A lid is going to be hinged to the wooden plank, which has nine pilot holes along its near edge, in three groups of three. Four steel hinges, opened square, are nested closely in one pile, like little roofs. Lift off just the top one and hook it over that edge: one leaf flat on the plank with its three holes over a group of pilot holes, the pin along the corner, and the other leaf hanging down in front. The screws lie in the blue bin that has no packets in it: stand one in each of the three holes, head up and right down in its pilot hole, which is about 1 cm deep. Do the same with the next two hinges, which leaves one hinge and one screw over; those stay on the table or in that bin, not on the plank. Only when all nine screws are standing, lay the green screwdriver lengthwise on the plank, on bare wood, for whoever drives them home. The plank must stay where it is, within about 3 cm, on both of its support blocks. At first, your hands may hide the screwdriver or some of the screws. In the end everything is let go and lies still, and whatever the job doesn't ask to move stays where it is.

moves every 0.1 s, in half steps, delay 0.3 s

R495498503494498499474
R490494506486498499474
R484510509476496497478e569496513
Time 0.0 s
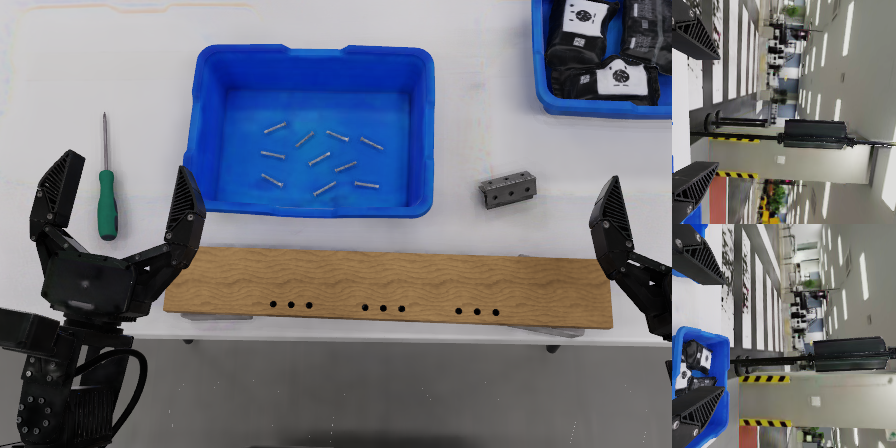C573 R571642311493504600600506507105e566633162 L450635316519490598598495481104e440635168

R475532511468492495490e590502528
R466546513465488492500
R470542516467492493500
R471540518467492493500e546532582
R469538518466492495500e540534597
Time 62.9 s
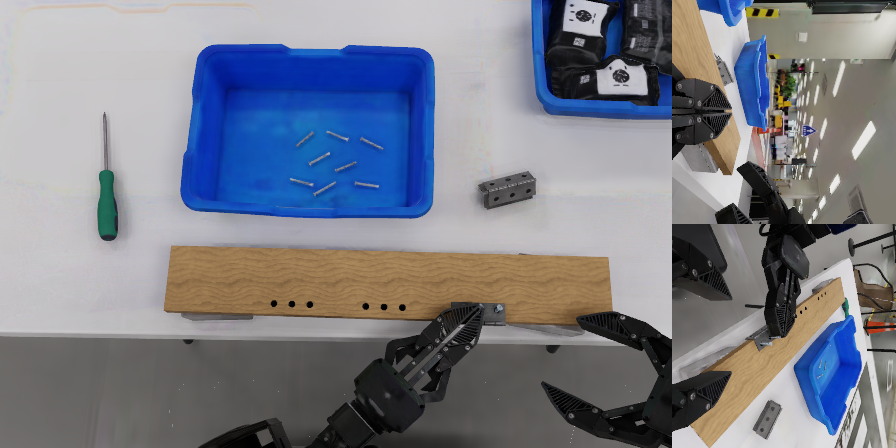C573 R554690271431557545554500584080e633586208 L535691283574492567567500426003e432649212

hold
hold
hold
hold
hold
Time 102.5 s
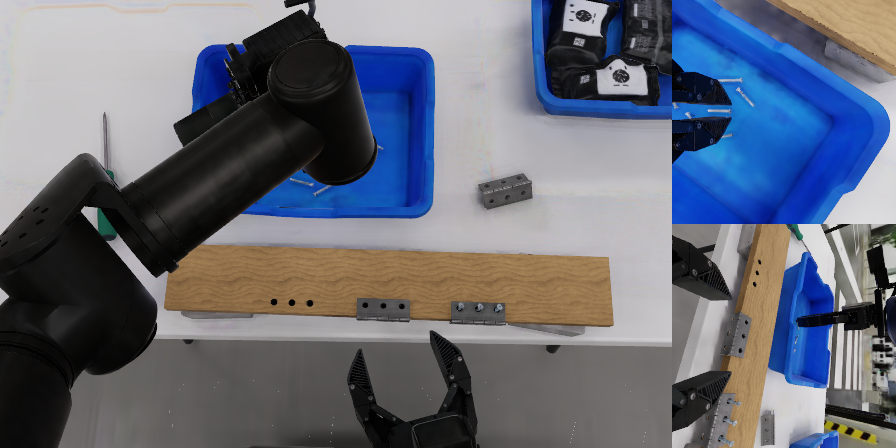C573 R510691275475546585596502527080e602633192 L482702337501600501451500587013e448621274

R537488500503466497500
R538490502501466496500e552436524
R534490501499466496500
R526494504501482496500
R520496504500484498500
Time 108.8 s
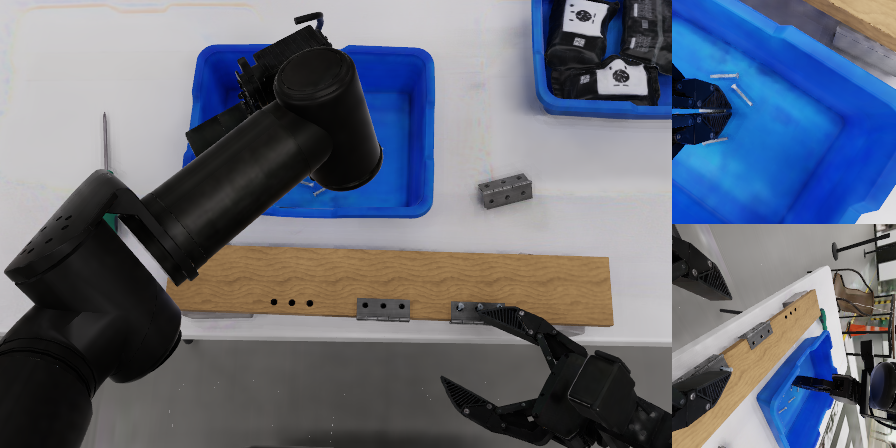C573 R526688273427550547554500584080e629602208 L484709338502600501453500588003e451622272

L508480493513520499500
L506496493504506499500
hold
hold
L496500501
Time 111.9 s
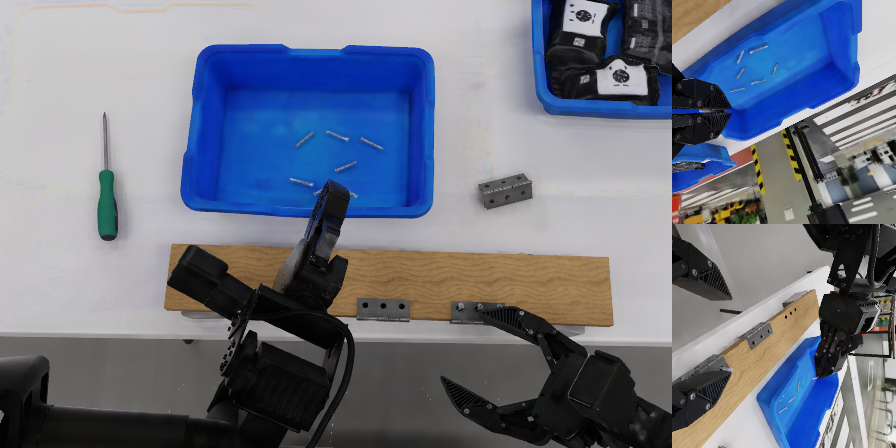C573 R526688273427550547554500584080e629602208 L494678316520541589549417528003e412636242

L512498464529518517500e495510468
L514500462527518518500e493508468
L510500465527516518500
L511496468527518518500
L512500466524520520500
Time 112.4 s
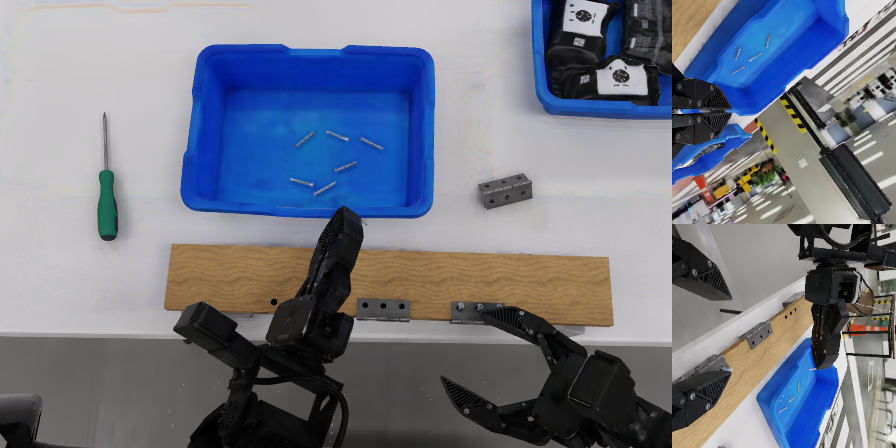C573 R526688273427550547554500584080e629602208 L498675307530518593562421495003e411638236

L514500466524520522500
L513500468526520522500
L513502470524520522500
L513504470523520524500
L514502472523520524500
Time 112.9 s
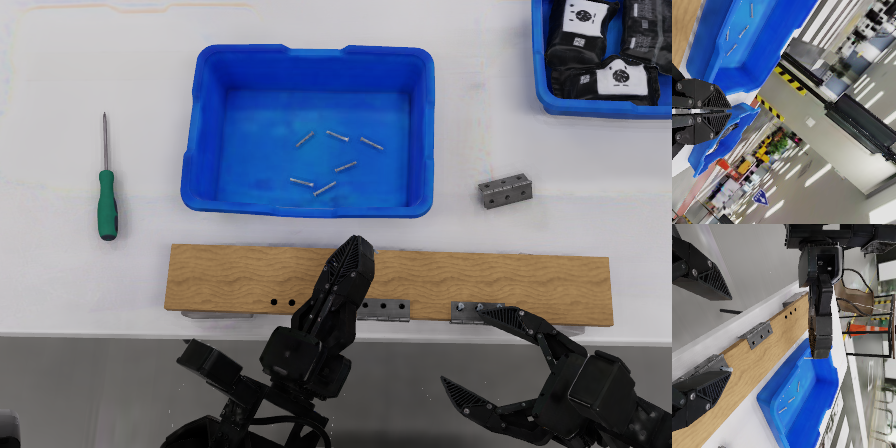C573 R526688273427550547554500584080e629602208 L502673298545501589570437466003e409638233

L513504476522520523500
L515506477521522525500
L515508479521520525500e481484504
L516512481521520525500e483486502
L516518483521520525500
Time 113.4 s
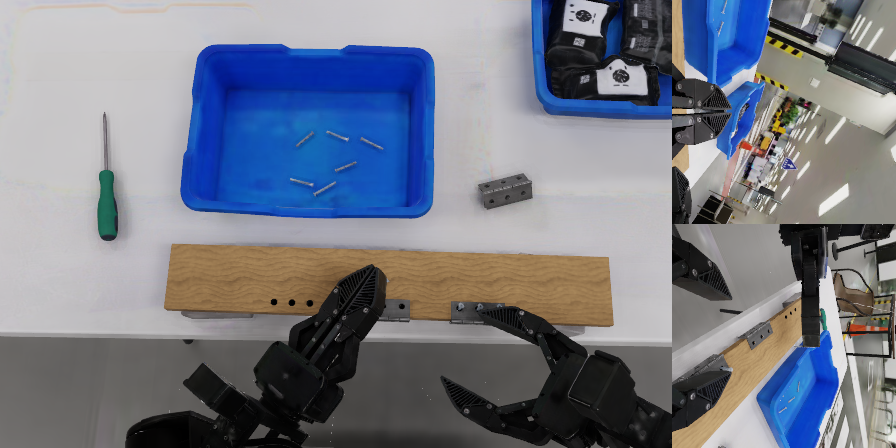C573 R526688273427550547554500584080e629602208 L506673289562495578571462441003e405635234

L515526489519518525500
L513530497516514522500
L509526496510512519500
L506522501506508511500
L503518503505504507500
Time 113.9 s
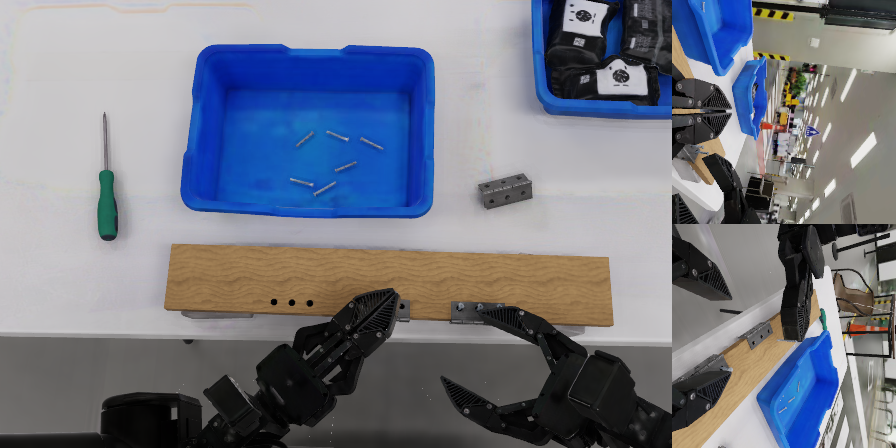C573 R526688273427550547554500584080e629602208 L510677284576497565564489424003e402632236

L505516503
L505516503501502504500
L505516503
L503512505501502504500
L503508503
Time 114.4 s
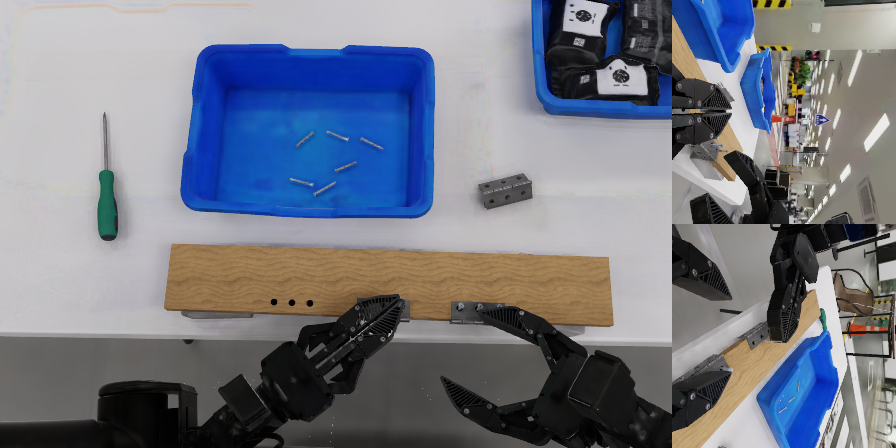C573 R526688273427550547554500584080e629602208 L512683284580501561561498420003e402631238

L501506504
L500506502
hold
hold
hold
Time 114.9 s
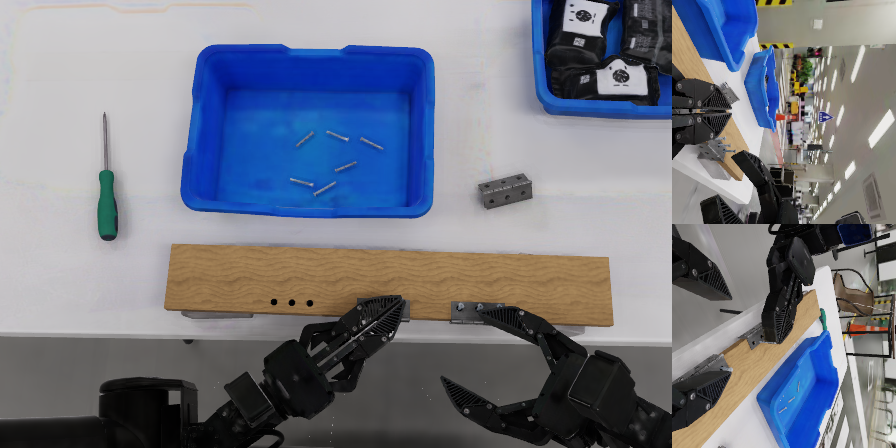C573 R526688273427550547554500584080e629602208 L512685284580502560560500420003e403632238

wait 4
L502504502
L503508503
L502510500
L500510500
L500508500
L500504502
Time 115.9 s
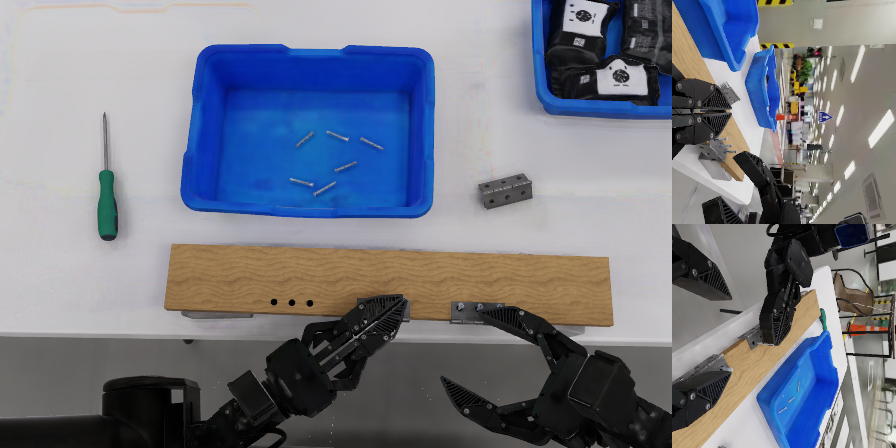C573 R526688273427550547554500584080e629602208 L512686284580502560560500420003e404633238

hold
L500502502
hold
hold
hold
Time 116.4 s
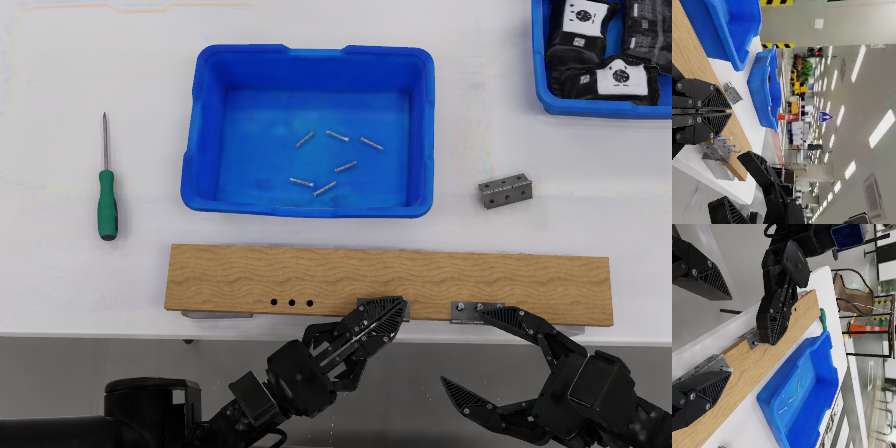C573 R526688273427550547554500584080e629602208 L512688284580502560560500420003e405633238

hold
L498502500
hold
L498502500
L498502500
L498504500
hold
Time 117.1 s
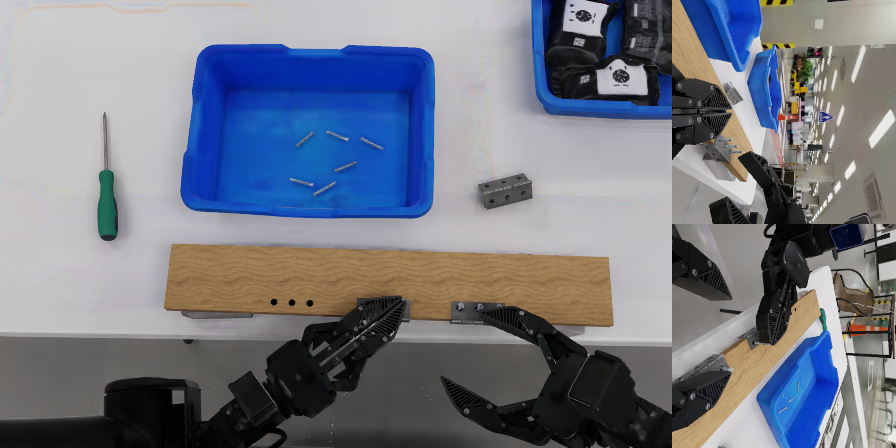C573 R526688273427550547554500584080e629602208 L512688284580502560560500420003e405634238

L498502500
L498502500
L500504500
L500504500
L500504500
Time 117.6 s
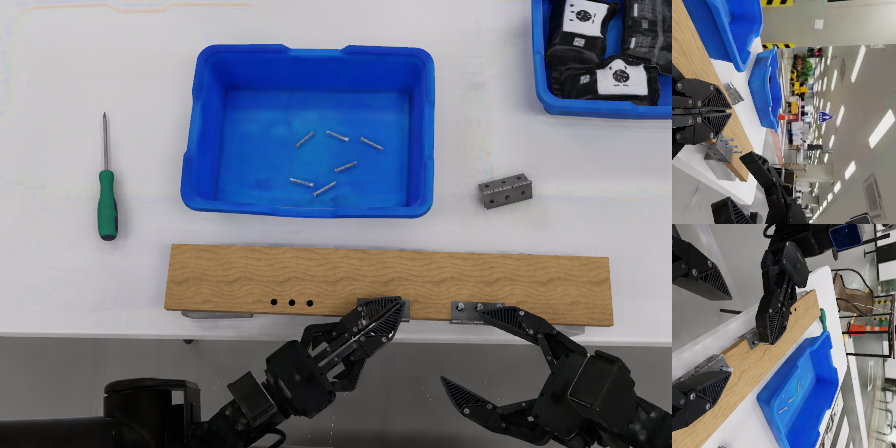C573 R526688273427550547554500584080e629602208 L512688284580502560560500420003e405634238

hold
L500504500
L500504500
L500504500
L498504500
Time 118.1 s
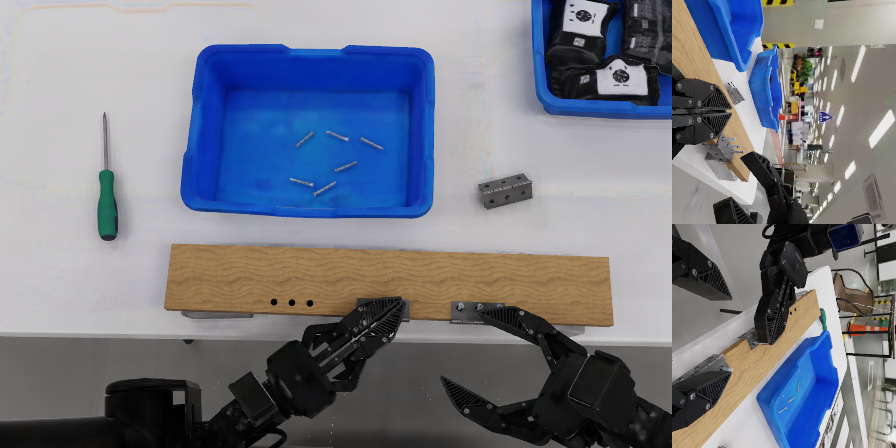C573 R526688273427550547554500584080e629602208 L512689284580502560560500420003e406634238

L500506500
L500506500
L500506500
L500506500
L500506500
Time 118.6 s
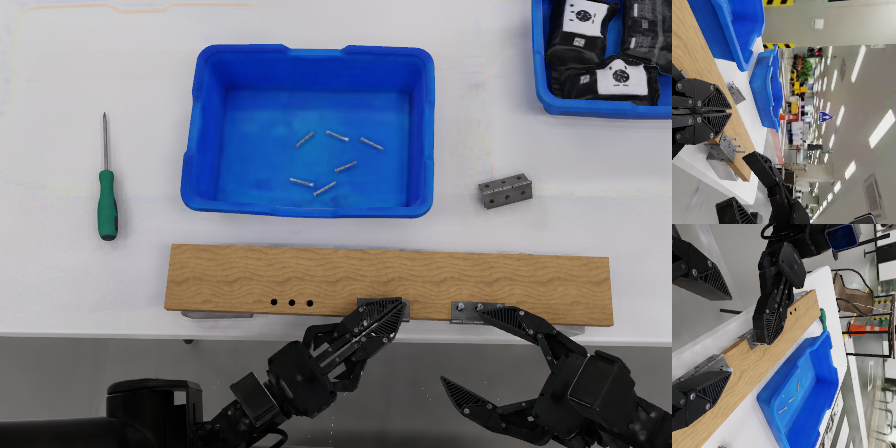C573 R526688273427550547554500584080e629602208 L512690284580502560560500420003e407635237

L500506500
hold
hold
hold
hold
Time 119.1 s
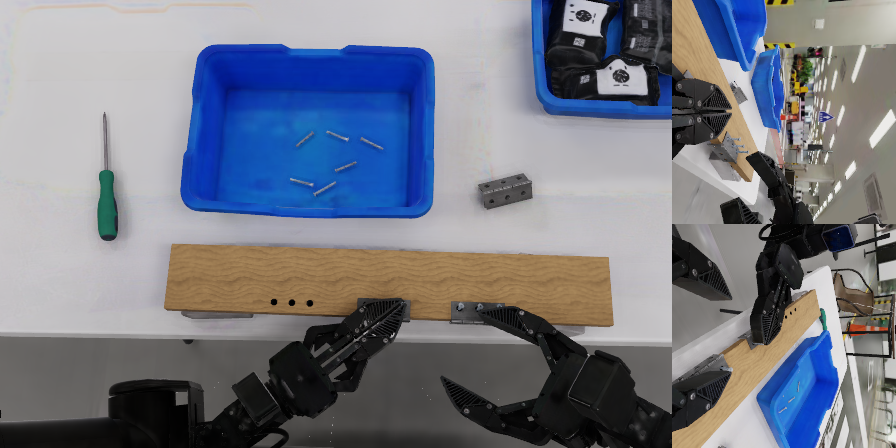C573 R526688273427550547554500584080e629602208 L512691284580502560560500420003e408635237

L500500500500500500514
L500500500500500500511
L500500500500500500508
hold
hold
hold
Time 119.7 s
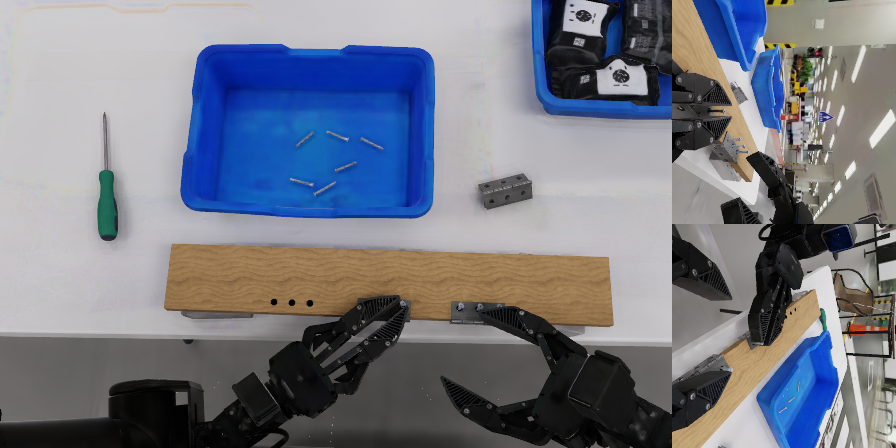C573 R526688273427550547554500584080e629602208 L512691284580502560560500420012e407635237

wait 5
L490478500506506510500
L480456498512514519500
L476448517515516526500
L484452527514518528500
L485458540514520530500
L486466546514520530500
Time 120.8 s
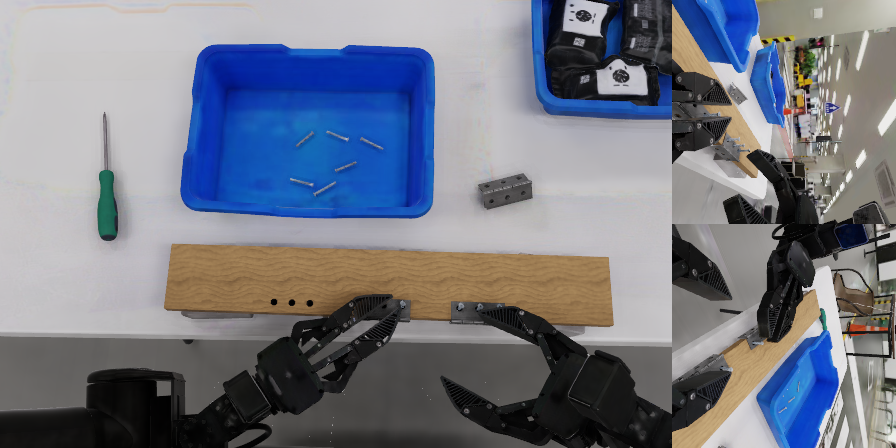C573 R526688273427550547554500584080e629602208 L510687284583508555554510416013e400628240

L486472554512518529500
L488480557510520531500
L490482563509520533500
L489486567509518533500e493466521
L489488567509518533500e501474523
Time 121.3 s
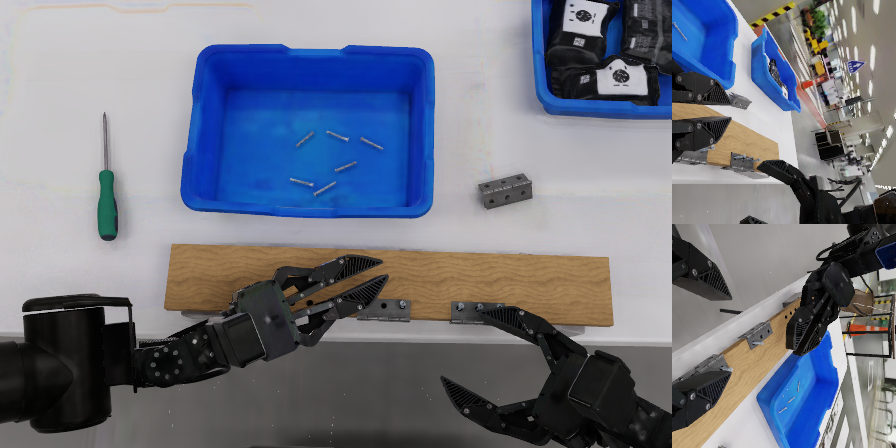C573 R526688273427550547554500584080e629602208 L506681294587527540532530410013e389612246

L489494567507518532500
L491494570505518532500
L491500568505516534500
L489504569502514535500
L491504568501516535500
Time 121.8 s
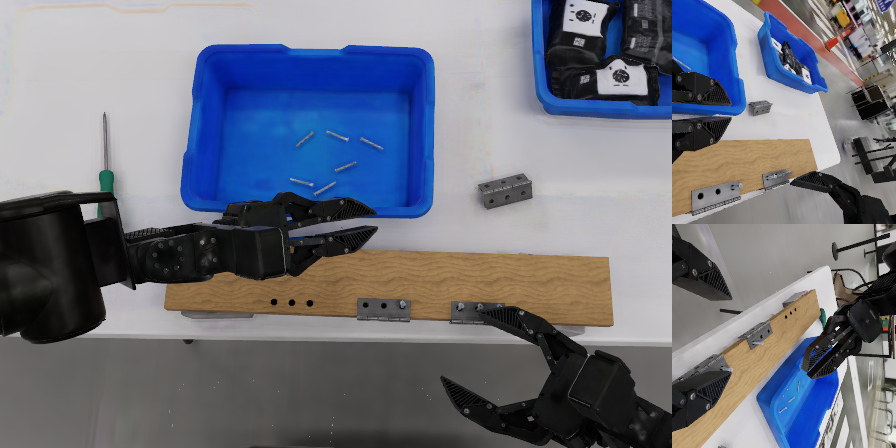C573 R526688273427550547554500584080e629602208 L503681308581552526504540408013e389603254

L489506569501514535500
L487510569500512537500
L488516565498510538500
L490516565496508538500e568494552
L488518563496506538500e575496549
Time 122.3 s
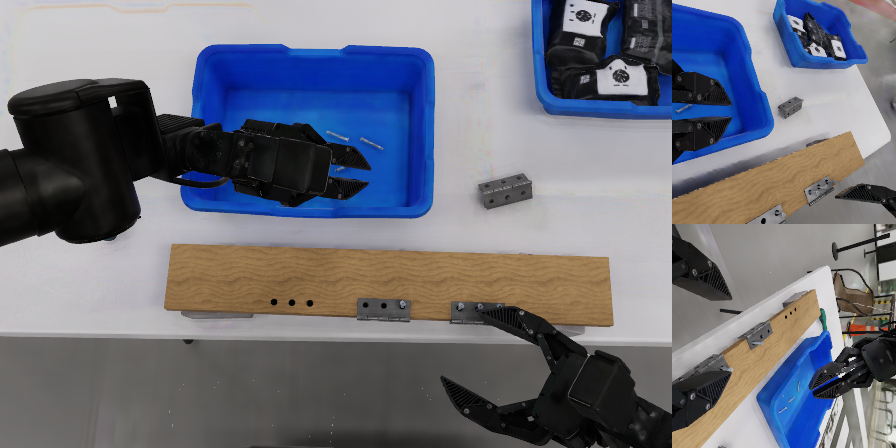C573 R526688273427550547554500584080e629602208 L501684324564576514478536409013e399598267

L491520561496504536500
L488526555494502538500
L486530552493500539500
L488516534499500522500
L490518526500498518500
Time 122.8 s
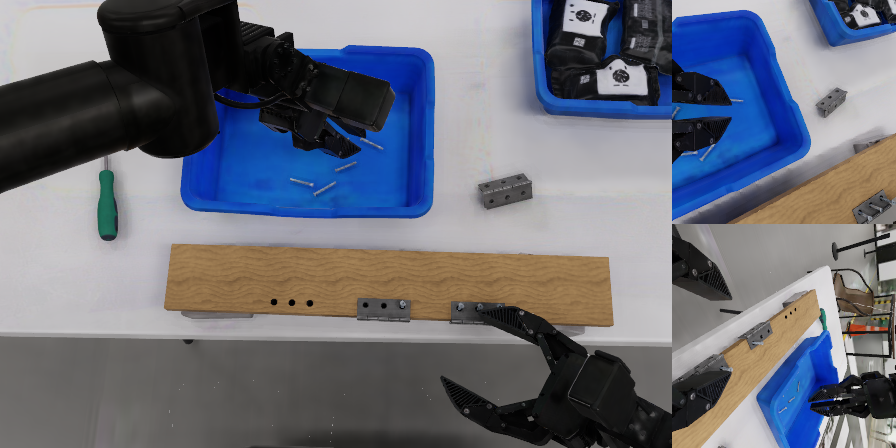C573 R526688273427550547554500584080e629602208 L499690337535594505461520410013e418596280

L485528523497498522500
L496526518497500522500
L490520516499498516500
L494518509499498512500
L492518507500498510500
